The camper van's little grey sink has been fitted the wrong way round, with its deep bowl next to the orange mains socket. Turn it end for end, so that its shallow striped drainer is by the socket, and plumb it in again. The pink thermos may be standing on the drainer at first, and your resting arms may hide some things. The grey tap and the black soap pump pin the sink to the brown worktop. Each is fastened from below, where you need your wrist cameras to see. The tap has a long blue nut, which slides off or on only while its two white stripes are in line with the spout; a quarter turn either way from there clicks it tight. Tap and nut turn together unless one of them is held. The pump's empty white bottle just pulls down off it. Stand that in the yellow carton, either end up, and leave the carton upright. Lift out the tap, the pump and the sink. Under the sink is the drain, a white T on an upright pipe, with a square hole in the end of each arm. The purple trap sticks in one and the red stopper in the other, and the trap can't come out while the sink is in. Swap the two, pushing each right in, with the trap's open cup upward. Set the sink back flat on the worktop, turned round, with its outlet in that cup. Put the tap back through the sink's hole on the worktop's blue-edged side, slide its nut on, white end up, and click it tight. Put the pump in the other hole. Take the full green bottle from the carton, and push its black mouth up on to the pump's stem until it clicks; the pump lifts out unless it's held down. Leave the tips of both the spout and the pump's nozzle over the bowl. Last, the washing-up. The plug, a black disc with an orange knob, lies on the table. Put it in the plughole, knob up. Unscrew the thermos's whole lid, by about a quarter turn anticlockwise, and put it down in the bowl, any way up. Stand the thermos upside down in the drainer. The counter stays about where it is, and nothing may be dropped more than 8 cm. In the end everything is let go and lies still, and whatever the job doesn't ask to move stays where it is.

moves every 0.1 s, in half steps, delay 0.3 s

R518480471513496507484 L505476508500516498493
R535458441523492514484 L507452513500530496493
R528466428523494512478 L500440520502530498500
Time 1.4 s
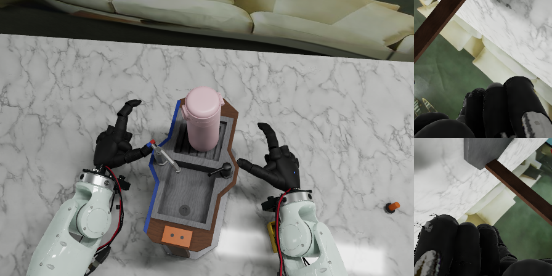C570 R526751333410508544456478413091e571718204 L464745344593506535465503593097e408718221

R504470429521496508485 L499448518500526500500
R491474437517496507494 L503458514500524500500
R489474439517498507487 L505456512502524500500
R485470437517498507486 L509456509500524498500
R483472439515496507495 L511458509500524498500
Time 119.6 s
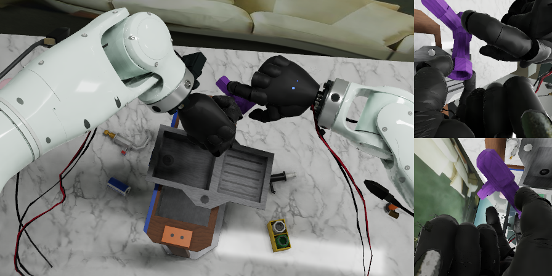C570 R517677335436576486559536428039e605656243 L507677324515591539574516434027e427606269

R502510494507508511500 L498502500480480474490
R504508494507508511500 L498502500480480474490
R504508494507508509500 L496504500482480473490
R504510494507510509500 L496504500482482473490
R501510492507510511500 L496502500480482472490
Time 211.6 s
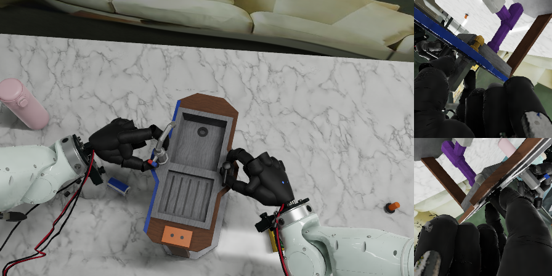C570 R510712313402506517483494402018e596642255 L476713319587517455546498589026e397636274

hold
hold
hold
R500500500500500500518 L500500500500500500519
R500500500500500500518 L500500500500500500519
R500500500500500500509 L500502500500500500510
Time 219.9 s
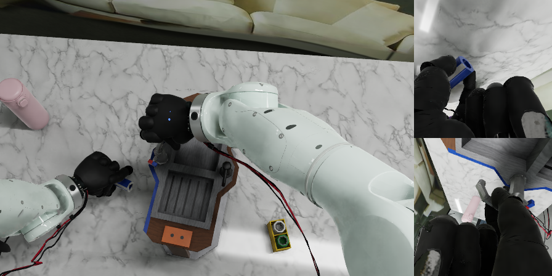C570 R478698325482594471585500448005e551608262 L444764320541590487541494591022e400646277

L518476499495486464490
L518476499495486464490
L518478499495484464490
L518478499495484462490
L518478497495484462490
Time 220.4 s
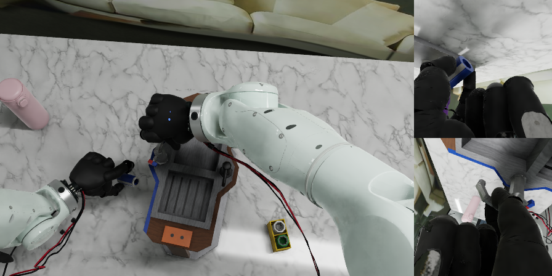C570 R478698325482594471585500448005e551608262 L450758319569572491526487596022e392652273

L518478497495484464490
L518478497495486464490
L518478497495486464490
L518480497495484464490e482542477
L520478494495486462490e482544473
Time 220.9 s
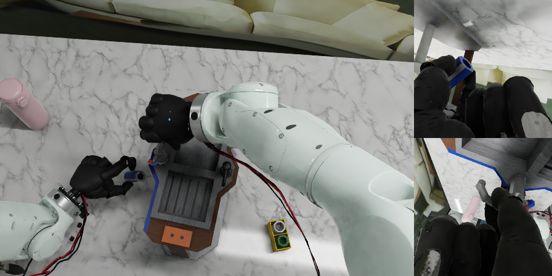C570 R478698325482594471585500448005e551608262 L456751319589545499508486599022e389660269

L518478497495484462490
L518480497495484464490
L522478494493486464490
L514488495496492478490e492530481
L508498497499498492490e489518483
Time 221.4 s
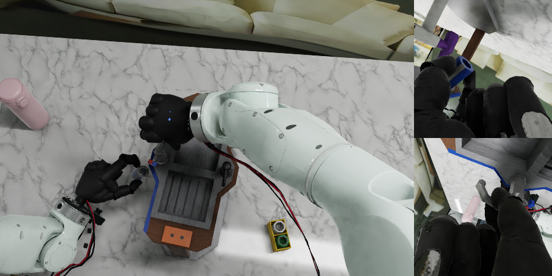C570 R478698325482594471585500448005e551608262 L460745319599514510491490599022e387669266

L494502502
L496502502
hold
hold
hold
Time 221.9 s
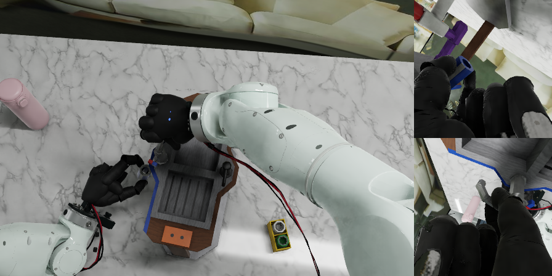C570 R478698325482594471585500448005e551608262 L463743318599504513487493599022e386674262

hold
Le482510477
Le466522455
L492500501e461530441
L490502501e467532438
L492502501e471534436
L492502501e477536436
L492502501e483538433
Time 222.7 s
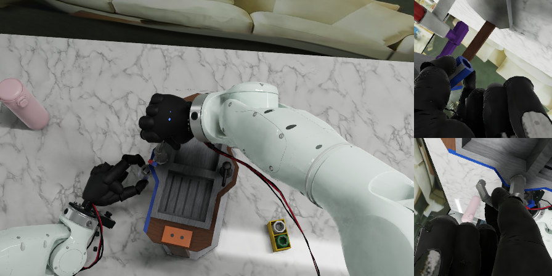C570 R478698325482594471585500448005e551608262 L463743318599504512488492599022e381679254

L492504499e487538433
L492504499e493540434
L494504498e499540434
L496502498e505542433
L498502496e511542435
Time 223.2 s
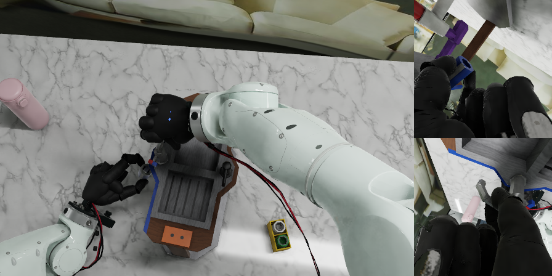C570 R478698325482594471585500448005e551608262 L463743318599505512488492599022e377688239

L496502498e510530453
L498502498
hold
hold
hold
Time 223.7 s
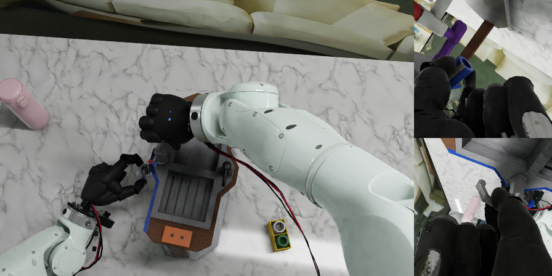C570 R478698325482594471585500448005e551608262 L462743318599504514487493599022e379696227

hold
L510490497497494486490
L518480497496488470490
L530476494495488466490
L534480497496490470490
L534486501499494482490
L528494504500498494490
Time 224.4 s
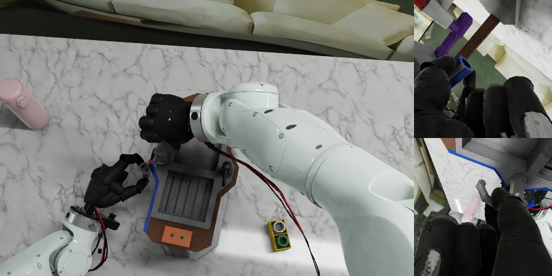C570 R478698325482594471585500448005e551608262 L465740318597490520480498598022e381699225

L521500506
L518498505
L516500505
L516500503
L516500503
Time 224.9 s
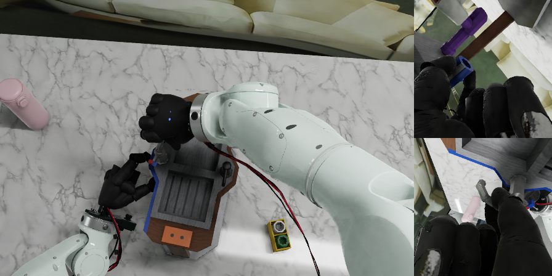C570 R478698325482594471585500448005e551608262 L471738319596482523477500597021e386704225

L516500503
L510500503
L504500502
hold
hold
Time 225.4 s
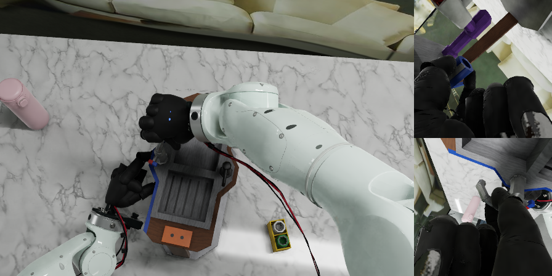C570 R478698325482594471585500448005e551608262 L475738319596482523477500597021e387705226

L502500498498494498490
L506498498498488496490
L508490495498492496490
L504486498
L498488500
L498490500
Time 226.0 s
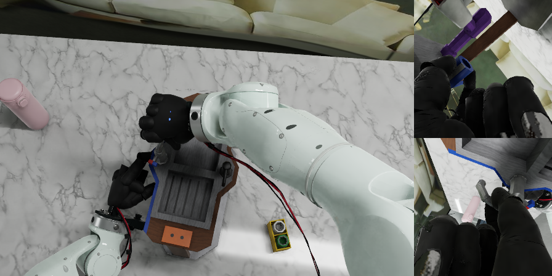C570 R478698325482594471585500448005e551608262 L476737319594481528472502596021e388706225

L498488500
L498488500
L500484502
L498484500
L500486500
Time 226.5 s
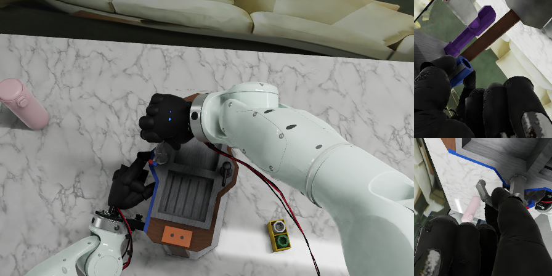C570 R478698325482594471585500448005e551608262 L476735319594481528472502596021e387705225

L498488500
L498488500
L498488500
L498496500
hold
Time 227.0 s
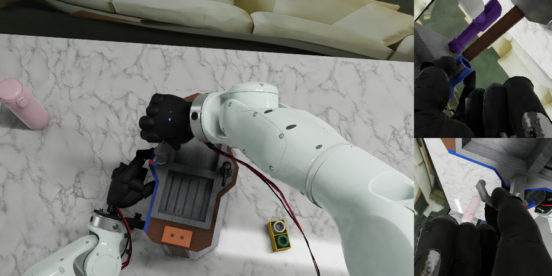C570 R478698325482594471585500448005e551608262 L476731319594481528472502596021e386705225

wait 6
R502500498500516500498 L500498500502494500490
R506500496500532500498 L500498500502490500490
R507498491502538500498 L502498500500488498490
R507498489502538500498 L502498500500488498490
R507498489500536498498 L504498500500488498490
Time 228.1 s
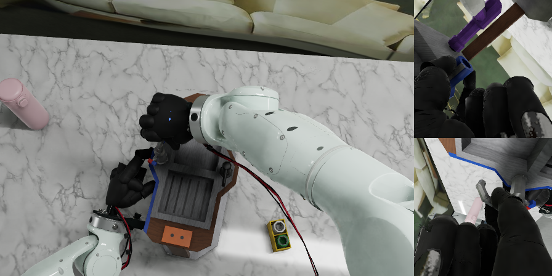C570 R479698325478594473578500438005e551606260 L475731319593482531469501595021e387705224

R505498490500536498498 L504498500500488500490
R503498490500536500498 L504498500500488500490
R503498488500536500498 L504498498500490498490
R501496488500536500499 L504498498500490498490
R501496488500536498499 L504498500500488500490
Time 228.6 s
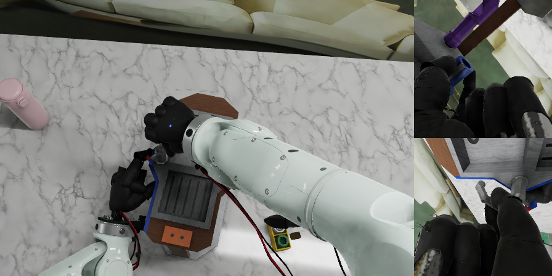C570 R481699324470594482552500414004e551601255 L475731319589482541458501591021e390708222

R499496488502536498499 L504498500500488500490
R499496488502536500499 L504498498500488498490
R497496488502536500499 L504498498502488500490
R497496490500536500499 L504498500502488500490
R495496492500536500499 L504498500500490500490
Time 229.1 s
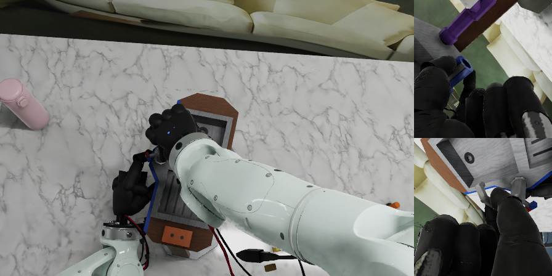C570 R482699321466594494519500402004e548599254 L475731319584481550449502586021e393711221

R493496493502536500499 L504498500500490498490
R491494493502536500499 L504498498500488498490
R491494493502536502499 L504498498500488500490
R492494497502520502499e470498496 L504496500500494500490
R492494503e477490488 L504496500
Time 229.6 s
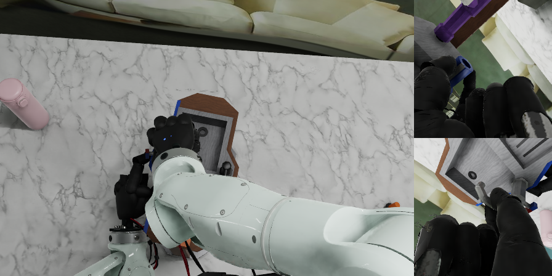C570 R483699318467594505485500401003e543600255 L475731319579481559440502580021e397713219

R498494504 L504498500
R500494504 L504498500
R500494504 L504496500
R500494504 L504496500
R500494504 L504498500
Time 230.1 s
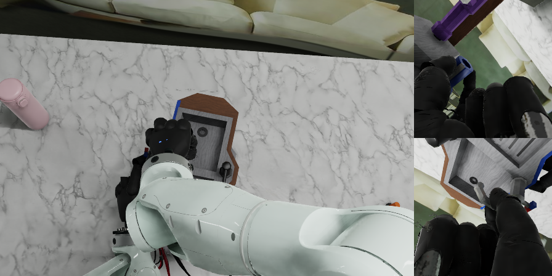C570 R482699318467594508477500403003e539600255 L475731319577481561438502579021e399715218

R498496504 L504498500
R498496504 L504496500
R500496502 L504496500
R500496502 L504498500
R500496502 L504498500
R500496502 L504496500
R500496504 L504496500
R500496502 L504498500
R500496502 L504498500
R500498502 L504498500
L504496500
L504496500
L502498500
L502498500
L504498500
L504498500
L502498500
hold
L502502500
L502506500
L502508500
L502512500
L502512498
L502512498
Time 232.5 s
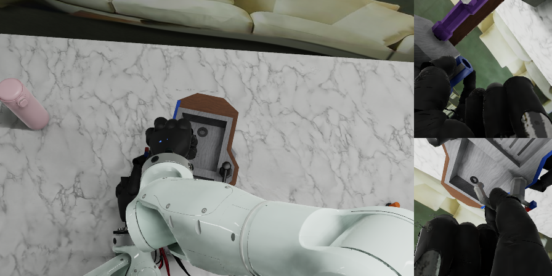C570 R482699318467594508476500403003e539600255 L475731319577480561438502579021e400715219

L502512498
L502512498
L500500500500500500490
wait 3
L500500500500500500514
hold
hold
L500502500500500500492
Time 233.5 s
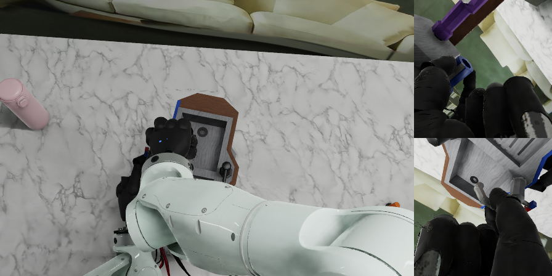C570 R482698318467594508476500403003e539600255 L475731319577480561438501579021e400715219

L500502500500500500491
hold
hold
hold
hold
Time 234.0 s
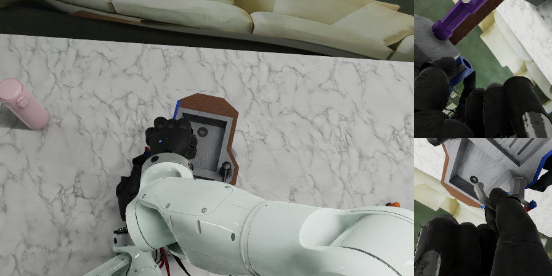C570 R482698318467594509476500403003e539600255 L475731319577479561438501579023e400715219

L500500500500500500522
L500500500500500500522
L500500500500500500512
hold
hold
hold
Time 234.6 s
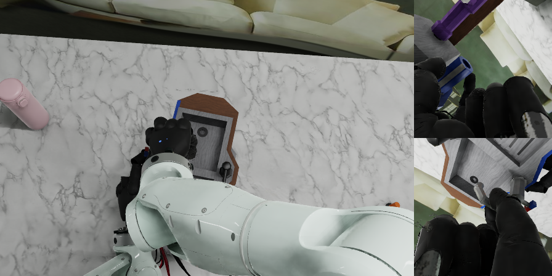C570 R482698318467594509476500403003e539600255 L475731319577479561438501578041e400715219

hold
L491500493
L485500487
L483502485
L483500489
L485500489
L485500491
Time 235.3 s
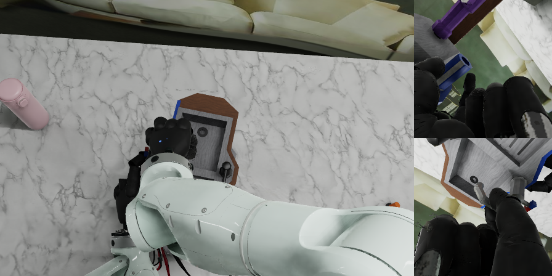C570 R482698318467594509476500403003e539600255 L473732318577479561438501579042e398714218

L487500491
L487500491
L492500495
L496500498
hold
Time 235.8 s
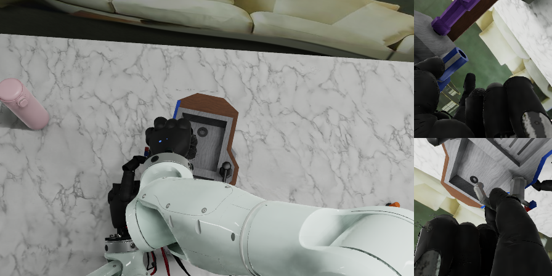C570 R482698318467594509476500403003e539600255 L470732315577479561438501579042e396713216

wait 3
R500500504500484500500
R501500508500470500500
R505500510500466500500
R505500510500464500500e515486485
R505500510500464500500e515490489
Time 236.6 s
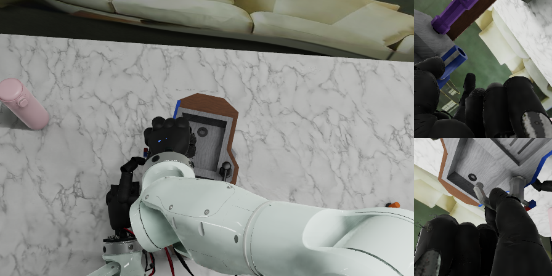C570 R481698319466594505488501401003e540599254 L470732315577479561438501578042e395712216

R505500510500464498500
R507500507498480500500
R506500506
hold
hold
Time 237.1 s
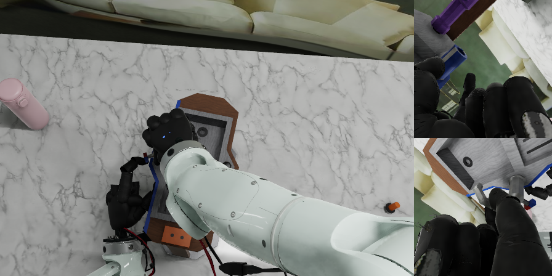C570 R481698320466594494517500402002e544597252 L470732315577479561438501578042e395712216

hold
R502500502500500498531 L478500500501510514500
R502500504500500498531 L456498498502520526500
R512474503500500500519 L446488500503524534500
R524450500 L454478500501524534500
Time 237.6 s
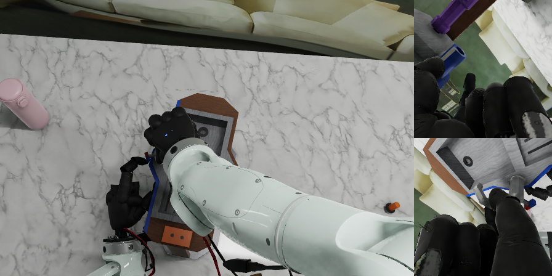C570 R482698321466594494517500401011e545596251 L469732315579481559440500580042e392709216

R543450491502490504500 L468470501500520530500
R558468475505482508500 L476468502500518526500
R568484469503482508500 L484470501500516522500
R568498467501480508500 L486466503500516524500
R567508465499480508500 L490464503500516524500
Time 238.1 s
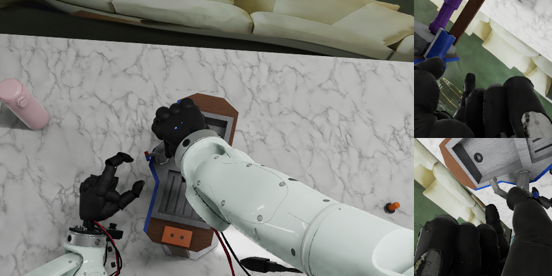C570 R489689320464593494524503403028e553593245 L460727314591504542459487590042e376693219

R569516464498480506500 L490460505500516522500
R565524465498480506505 L490472529497508518500
R563534465496480506505 L490482555495500516500
R559538465496482506500 L491484567495496514500
R556544467496482504500 L492480573497494512500
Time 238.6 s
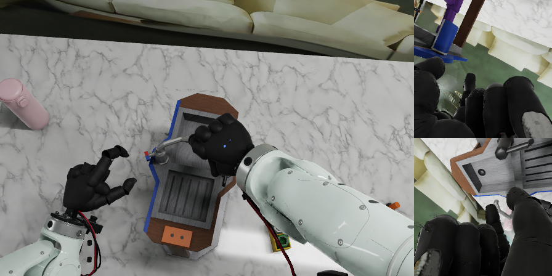C570 R505690312460591488543507410031e569593238 L457720316593522530473483595042e369680223

R554550468494480504500 L490478577495492512500
R554552470494482504500 L490476577495492510500
R535534483496492502500 L494480549498494506500
R529538482496490500500 L494476549498494504500
R532546475498480502500 L491474559493494507500
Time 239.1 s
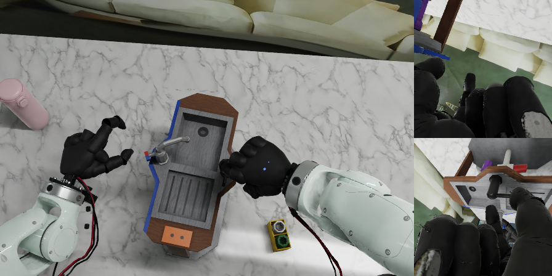C570 R518699304460589479560508420033e579598238 L455717333588535532471486595042e370681229

R544560472494480502500 L488462571493492509500
R529540484496490500500 L492470547498494504500
R525542484496490500500 L493464543498494504500
R528550478496482502500 L490462551491492507500
R538566475494480500500 L489444563492490505500
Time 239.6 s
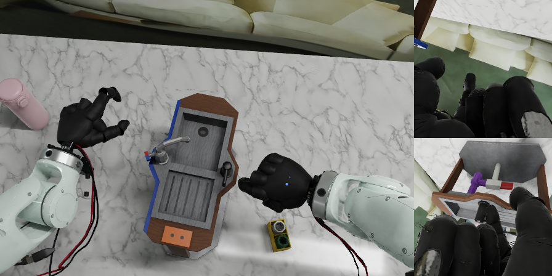C570 R526709300463589473569507428033e583605242 L453712345584541535467488594042e373683236

R523544486496488500500 L495460541498494502500
R519544486496490500505 L495458535496494502500
R522554480496482498505 L491452539490492503500
R528568478496480498500 L490430549492492503500
R519546486496488500500 L495452533
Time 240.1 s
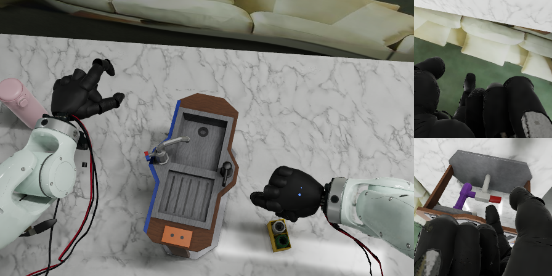C570 R532720296466588467579508439035e586612248 L450704355580548536461495592042e376682243

R515546487496488498500 L494450527498494502500
R517556485496480498500 L492446525492492503500
R521570482496478498500 L490424531492492501500
R513546489496488498500 L494448523496494500500
R511548487496486498500 L495446516496494498500
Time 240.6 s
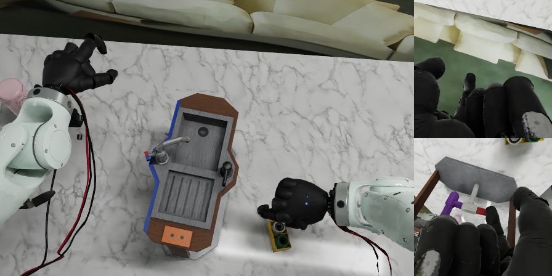C570 R538733292473588461588505452037e586621255 L448692363576552538456500590042e379679251

R513558485496480498500 L495442510492494499500
R517574483496478496500 L491418517494492498500
R509546489498486498500 L495446512498494500500
R507548487496486498500e499546514 L518466503498500502500
R511560487496482498500e495560516 L537484491494506502500
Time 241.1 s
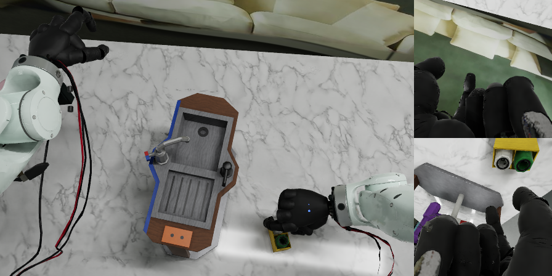C570 R543747290482588455594502467037e583633262 L445677367575555538451507587042e381673258

R513574483496480498500 L547476490496508502500
R505546488496488498500 L557486487496510506500
R500518494 L569498482496514506500
R496502498 L577506480496516506500
R496502496 L547504486498510504500
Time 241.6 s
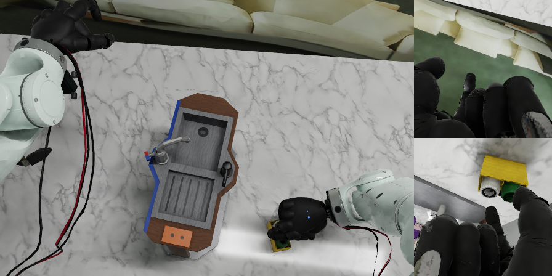C570 R546759287490587452598500480037e582644266 L453671366574558534454508588042e384668263

R496502494e513504493 L549504482498510506500
R496502494e515504491 L556508477499512508500e524504518
R496502496 L576510470497518510500e530504524
R496502494 L549506480498512504500
R498502494 L547504480498510506500
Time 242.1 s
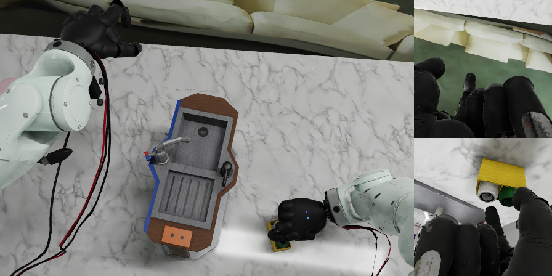C570 R546759287490587452598500480037e582646266 L467673361574563525463507592042e389667268

R498502496 L556510473499512508500
R498502494 L574510466499516510500
R498502494 L546506478498510506500
R498502494e511504493 L542508475499512508500
R498502496e513504491 L549514466499514512500
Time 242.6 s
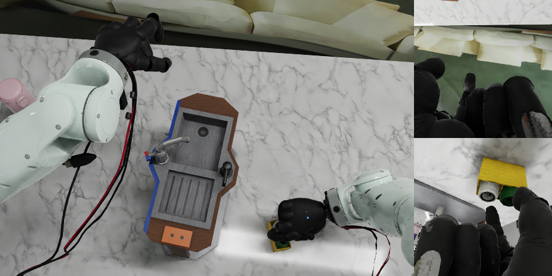C570 R546759288490587451598500480037e583647266 L481675355572568515473507596042e394666272

R496500496 L565516457499518516500
R496502496 L542508473499510510500
R498502496 L540510471499510510500e525504514
R498502494 L545516462499514514500e529504516
R498502494 L562522449499518516500
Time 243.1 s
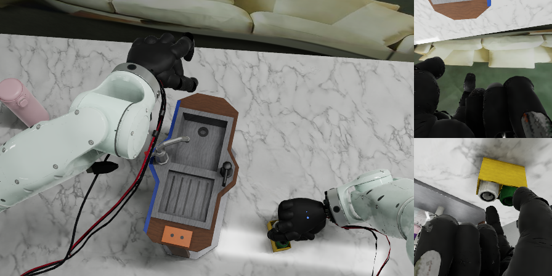C570 R546759287490587451598500480037e584647265 L492678347567574507483506598042e399664276

R498502494 L540514469501512510500
R498502496 L536514467501512512500
R498502496 L539522459499514518500
R498502496e511504493 L552526446500518522500
R498502496e511504491 L546528444502518524500e539492517
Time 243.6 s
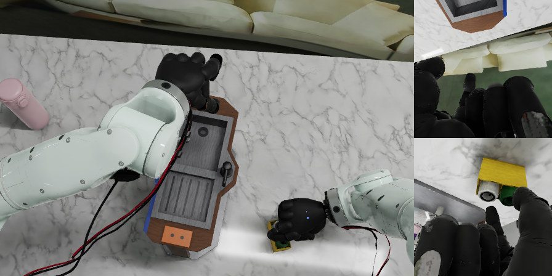C570 R546759287490587451598500480037e585647265 L501682339558581501492505600042e406663279

L538534443504518528500e541494515
R498500496 L530530451502514522500
R498502496 L522534452504516524500
L516536453506516530500
L511528463504512522500
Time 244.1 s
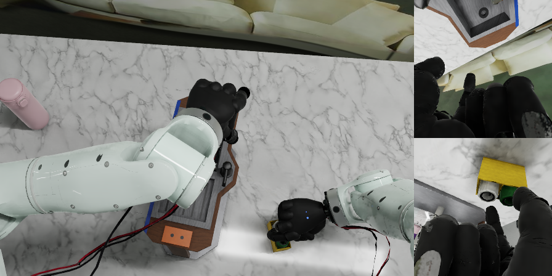C570 R546759287490587451598500480037e586647264 L511690326540592494505504600042e413660283

L506520471506510520500
L498524474506508522500
L500526470506510522500
L501516482503506516500
L497512486503504514492
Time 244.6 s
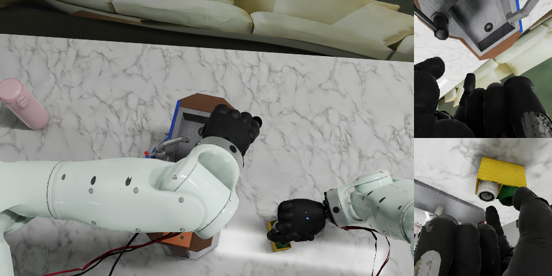C570 R545759287490587451598500480037e586648264 L512697318520598495514502599042e419655285

Re509502493 L495510490505504514492
Re511502493 L495512490505504512500
L495512490503504510500
L495512488503504510500
L495510490503504512500
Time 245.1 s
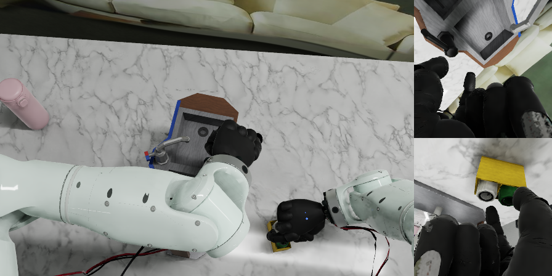C570 R545760287490586451598500480037e587648263 L511700314508600498518500598036e423652285

L495510490503504510500
L498504496502502506500e508480501
Le506482500
hold
hold
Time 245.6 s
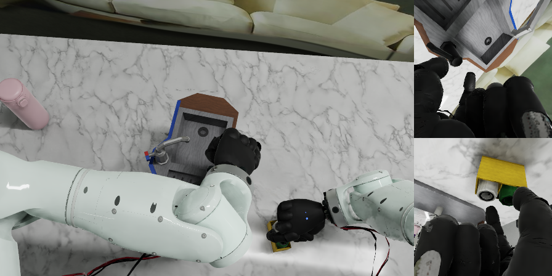C570 R545760287490587451598500480037e587648263 L510703312501600499521501598036e425649286

hold
Le506470498
Le510440495
L498496504e513426491
L498494506e515424487
L498494506e513446489
